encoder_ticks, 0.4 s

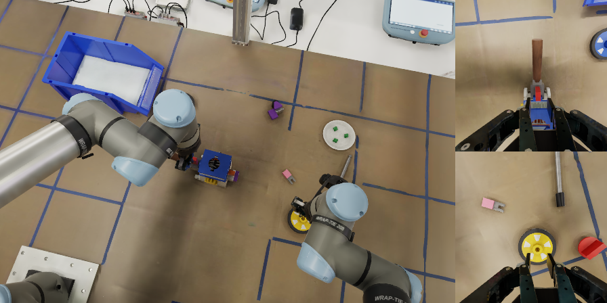R joints 75 -93 135 -133 -90 6, 389 -334 83, 0 0 -100, -36 -93 0, 32. L joints -113 -107 -100 -63 91 -109, 480 34 158, 0 1 -100, 100 -6 0, 31. Camera 256 -122 972, 30 7 -95, 22 -98 0
2902,994,3589,530,1028,2119,32,766,835,909,1327,3084,812,31

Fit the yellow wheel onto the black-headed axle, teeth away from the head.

2902,994,3589,530,1028,2119,32,767,838,909,1327,3084,812,31
